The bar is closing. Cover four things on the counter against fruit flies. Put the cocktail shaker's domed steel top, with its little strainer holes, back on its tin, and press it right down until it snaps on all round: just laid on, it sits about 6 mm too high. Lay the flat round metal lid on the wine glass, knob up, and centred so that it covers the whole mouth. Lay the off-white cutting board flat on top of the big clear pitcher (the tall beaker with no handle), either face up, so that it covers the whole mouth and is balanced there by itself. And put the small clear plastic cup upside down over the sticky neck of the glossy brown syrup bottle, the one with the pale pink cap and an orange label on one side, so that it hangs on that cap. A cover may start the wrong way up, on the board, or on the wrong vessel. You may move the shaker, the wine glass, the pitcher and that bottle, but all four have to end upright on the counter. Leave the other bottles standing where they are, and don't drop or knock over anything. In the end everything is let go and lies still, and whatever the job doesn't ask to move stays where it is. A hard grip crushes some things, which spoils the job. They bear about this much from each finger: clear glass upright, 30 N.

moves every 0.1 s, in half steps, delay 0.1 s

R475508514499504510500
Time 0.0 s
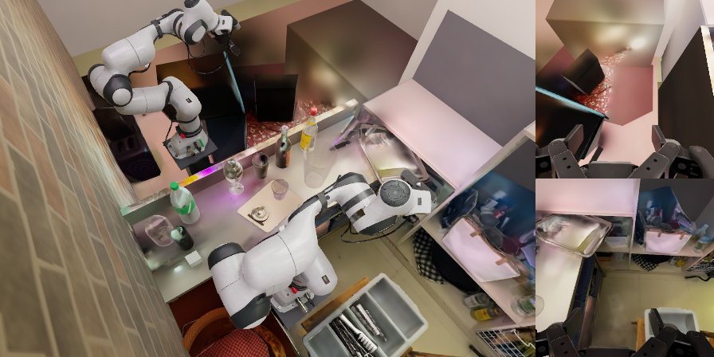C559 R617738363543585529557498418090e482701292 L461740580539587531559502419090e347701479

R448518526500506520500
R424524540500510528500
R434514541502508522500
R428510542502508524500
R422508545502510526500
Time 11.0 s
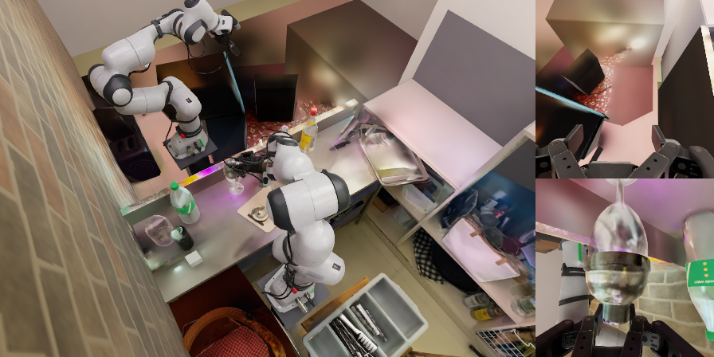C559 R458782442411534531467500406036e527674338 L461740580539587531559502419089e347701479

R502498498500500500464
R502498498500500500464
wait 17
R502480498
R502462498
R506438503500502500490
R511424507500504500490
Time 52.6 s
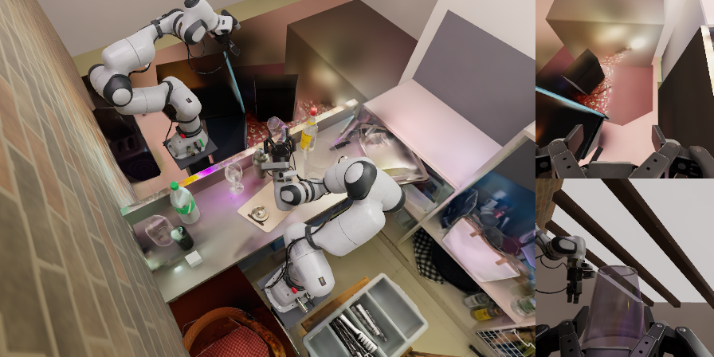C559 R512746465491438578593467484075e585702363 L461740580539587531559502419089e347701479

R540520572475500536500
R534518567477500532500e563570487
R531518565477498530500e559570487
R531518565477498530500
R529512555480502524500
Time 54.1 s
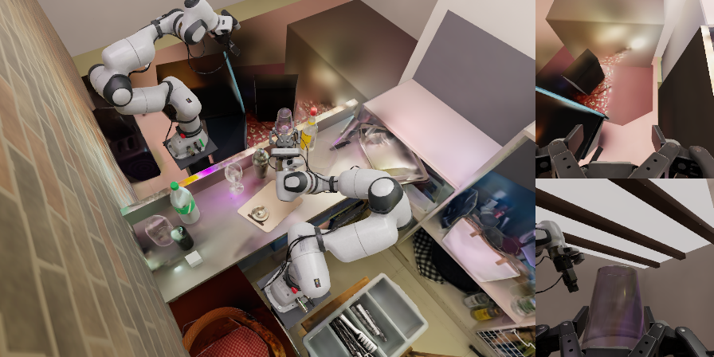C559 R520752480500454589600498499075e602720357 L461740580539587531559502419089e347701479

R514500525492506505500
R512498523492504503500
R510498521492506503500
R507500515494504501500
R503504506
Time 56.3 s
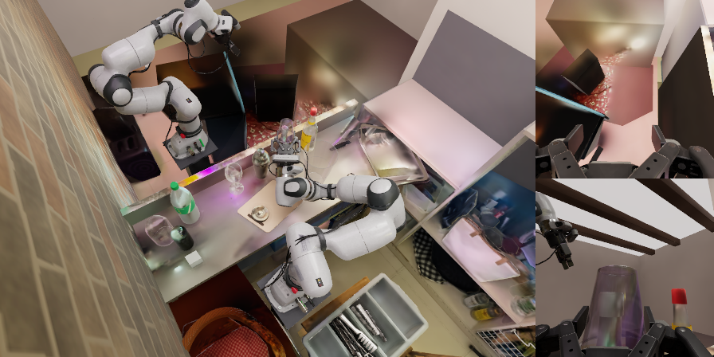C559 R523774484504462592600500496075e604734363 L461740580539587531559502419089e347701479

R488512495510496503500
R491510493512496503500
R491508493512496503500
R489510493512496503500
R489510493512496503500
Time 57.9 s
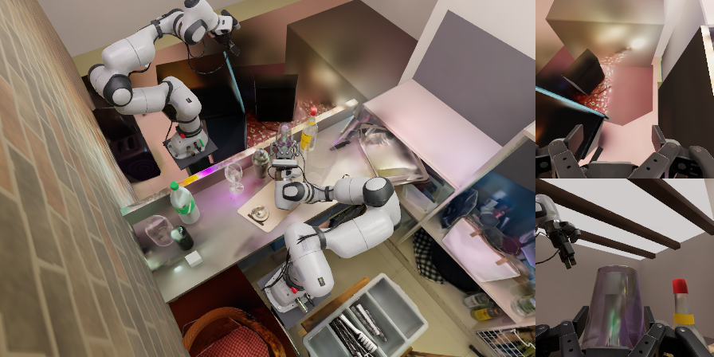C559 R521779483503458591600501497075e603740367 L461740580539587531559502419089e347701479

hold
hold
hold
R502500500500500500515
R502500500500500500515
R502500500500500500514
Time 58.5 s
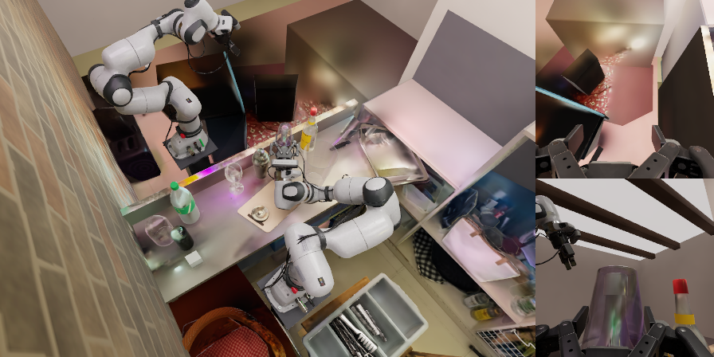C559 R521779483503458591600501497075e603740367 L461740580539587531559502419089e347701479

hold
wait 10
R497478492
R495456484
R492434475
R491422467
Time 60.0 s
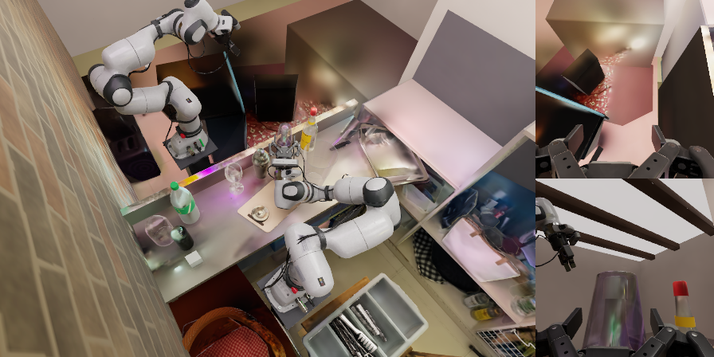C559 R521776483504457590600502497089e603739366 L461740580539587531559502419089e347701479

R491422461494500496500
R489430461491500493500
R485438459491500487500
R482444456494498481500
R476460454498496472500
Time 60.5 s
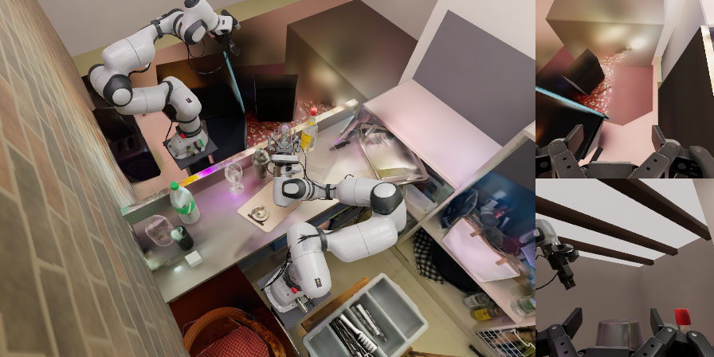C559 R521762479505454588600505497089e606736360 L461740580539587531559502419089e347701479

R474474452501496464500
R468488447506494454500
R463490441513490445500
R461496436517488439500
R463500435519488437500
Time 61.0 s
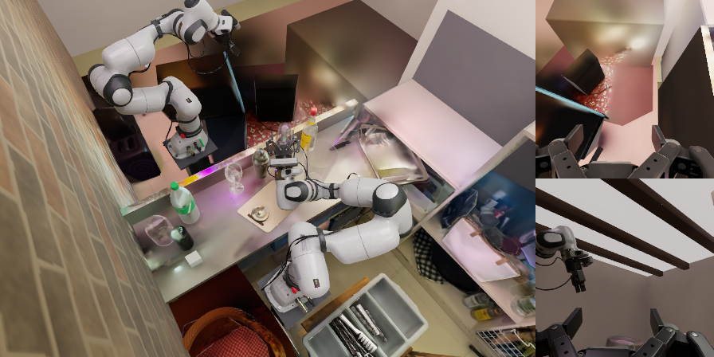C559 R516756471493448585599487500089e605727355 L461740580539587531559502419089e347701479

R463504437519490437500e464404473
R461504436519490437500e460406472
R459504436521490438460
R461504436521490440460
R463506437521490440460
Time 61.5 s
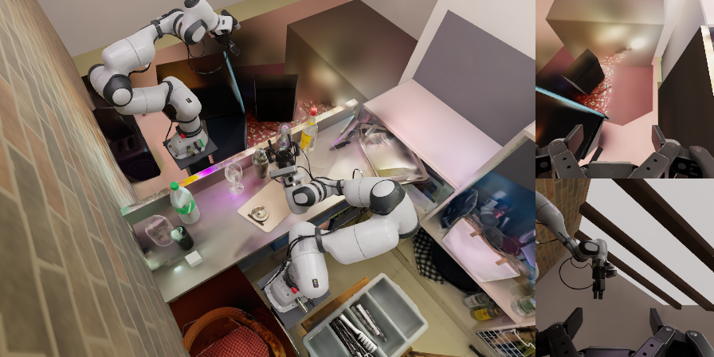C559 R511755461470442575590457502079e602716351 L461740580539587531559502419089e347701479

R463506437521490440468
R463512439521490438484
R465518439521490438489
R467526443519488437500
R469532443519488437500
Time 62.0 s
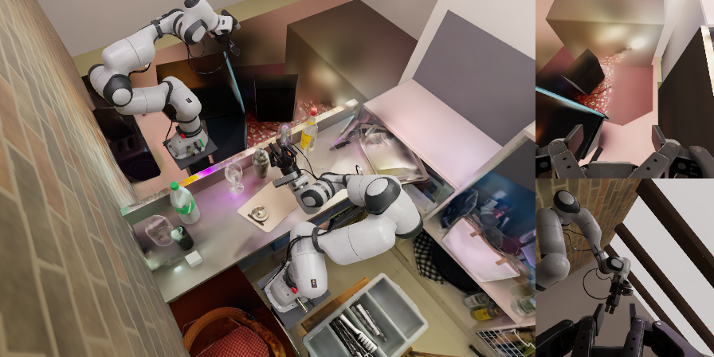C559 R506755451447444563573431500038e596705347 L461740580539587531559502419089e347701479

R470540447521486438500
R472546449521486440500
R474552452521484440500
R480554458521484440500
R485556463523484440500
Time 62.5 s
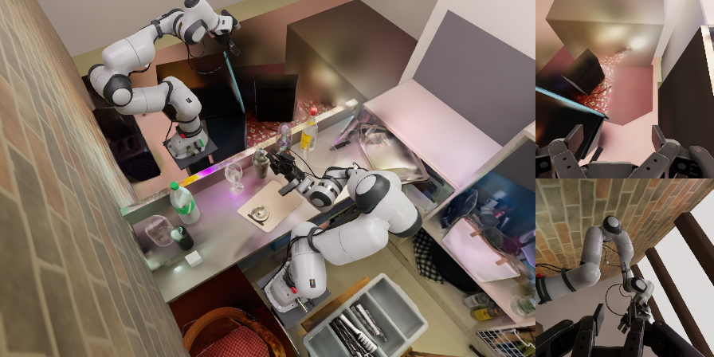C559 R501762441425457550548412496038e588695345 L461740580539587531559502419089e347701479

R489556465523484442500
R489556465525484442500
R489556465525484442500
R489556465525484442500
R489554465525482440500
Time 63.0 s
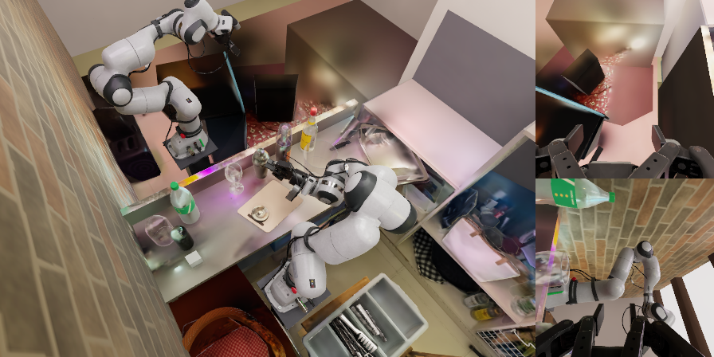C559 R499771434411474537524403489038e580688344 L461740580539587531559502419089e347701479

R487554463525480440500
R487556463525480438500
R489558463525480438500
R489560461525480438500
R491564459525478440500
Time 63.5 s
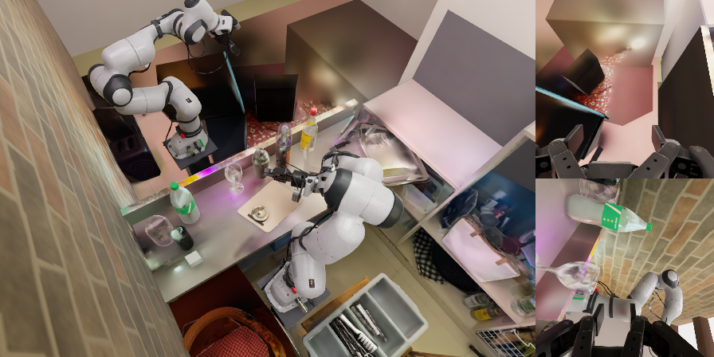C559 R497779427403500523494403476038e563680343 L461740580539587531559502419089e347701479

R492566455525476440500
R494562453525474442500e291480498
R496560457525472444500
R495554461527468446500
R493546467529466448500e331510481
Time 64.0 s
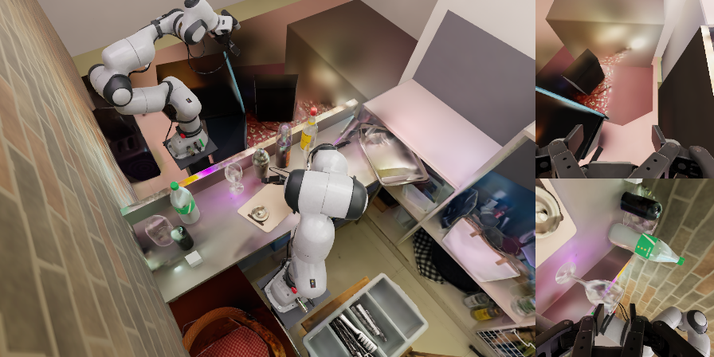C559 R495790421405529511469413462038e537675343 L461740580539587531559502419089e347701479

R496540472528464452500e345516477
R498536476528462454500
R500536480528462454500
R497534484528460454500
R495534486528460452500
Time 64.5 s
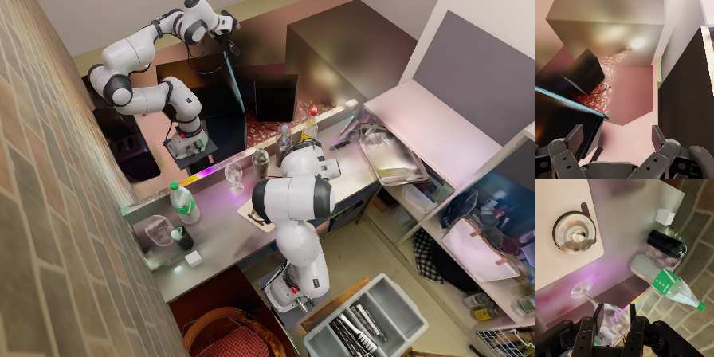C559 R494797415414552497458428444038e516676340 L461740580539587531559502419089e347701479

R497538486528460450500
R499538488528460450500
R501538488528460450500
R501538488530460450500
R503538488530460452500
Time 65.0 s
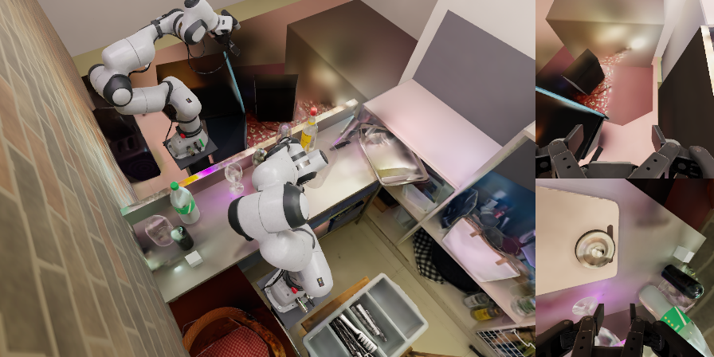C559 R492804411432572488457446427038e500681332 L461740580539587531559502419089e347701479

R503538486530460452500
R508540483528460452500
R510540483528460452500
R510538483528458452500
R510536483528458452500
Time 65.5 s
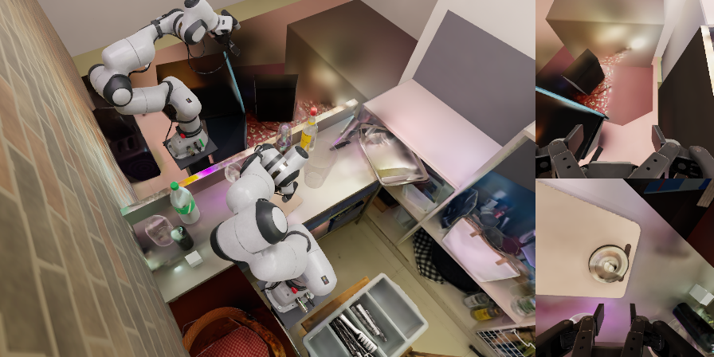C559 R491810408452587485462465414038e488687322 L461740580539587531559502419089e347701479

R511536485528458452500
R513532487528460454500
R513526489526464460500
R515520493523468466500
R516510499518476475500
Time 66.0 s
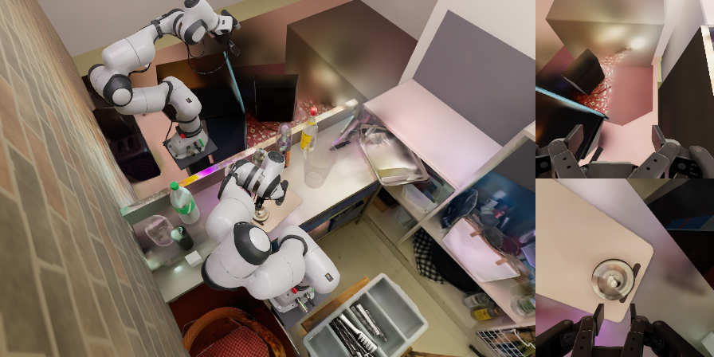C559 R490818404481598490477485404038e479697306 L461740580539587531559502419089e347701479

R514508501516480479500
R512508503516480481500
R508510501516478479500
R506510499516476477500
R506506499516478481500
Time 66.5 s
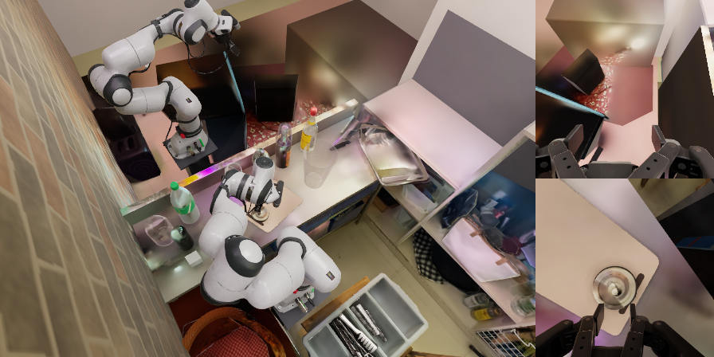C559 R490821402493600494485493401038e477702299 L461740580539587531559502419089e347701479

R508500503513484487500
R510494505511488491500
R509492509508492495500
R507492509506494497500
R505494508506494497500
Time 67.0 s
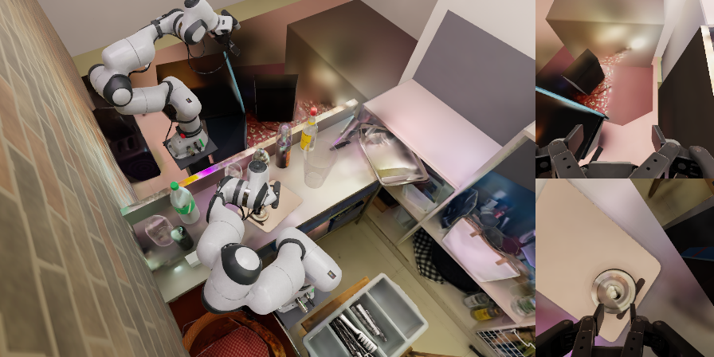C559 R491822401499600497489497401038e476705295 L461740580539587531559502419089e347701479

R505494506506494499500
R504494504504494498500
R500496502
hold
R496498500
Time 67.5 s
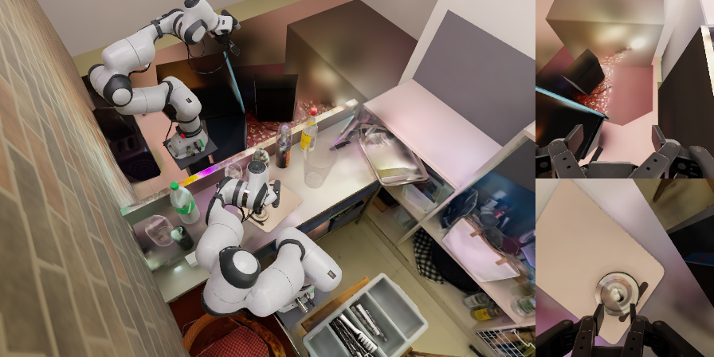C559 R492821403502600499493499400038e475707293 L461740580539587531559502419089e347701479

R496500500
R496500498
R494502497
R494502497
R492502497
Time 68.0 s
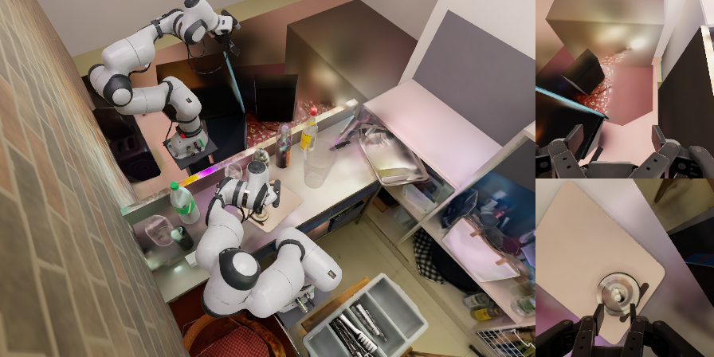C559 R492821403502600500493500400038e475708293 L461740580539587531559502419089e347701479

R494502497
R494502497
R496502498
hold
hold
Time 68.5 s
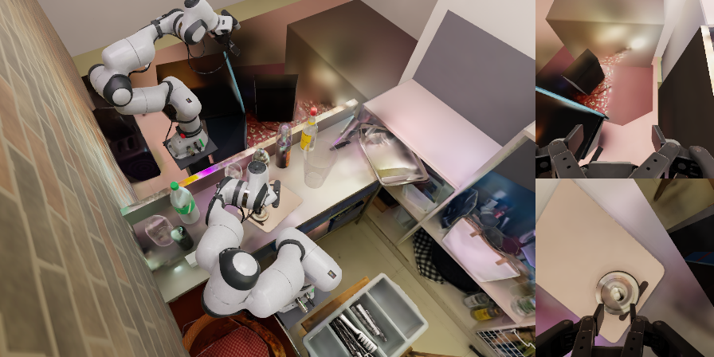C559 R492821402501600500493500400038e475708293 L461740580539587531559502419089e347701479

hold
R502520504
R503538510
R505538508
R507542511
R503540512
R497530514
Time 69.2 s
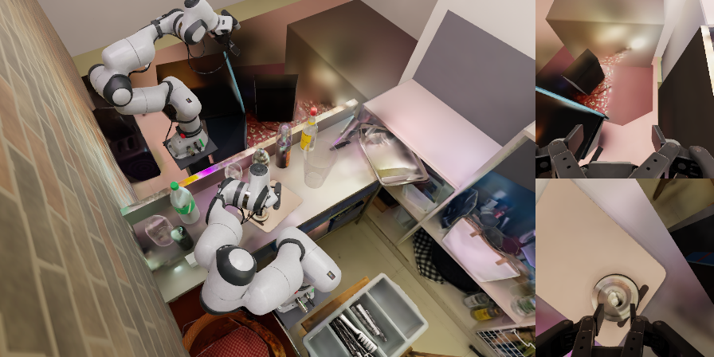C559 R493826402500600499492499400038e473709295 L461740580539587531559502419089e347701479

R493530513
R489528513
R487528513
R487522513
R489520513
